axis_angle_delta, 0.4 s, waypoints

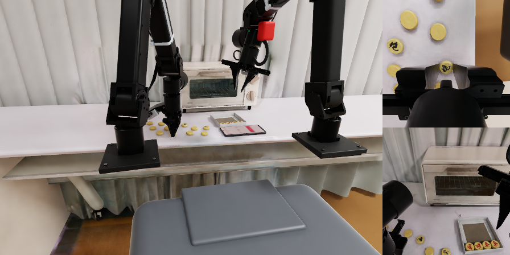R 279 -110 161, -11 27 -96, 52 84 18, 22. L 262 128 12, 0 0 -100, -99 16 0, 25. Camera -470 174 352, 91 -14 -40, -15 -99 0

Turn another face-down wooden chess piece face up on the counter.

right rotation: -1.00 -0.06 -0.01 0.1; gripper: 2.3
left gripper: 4.0
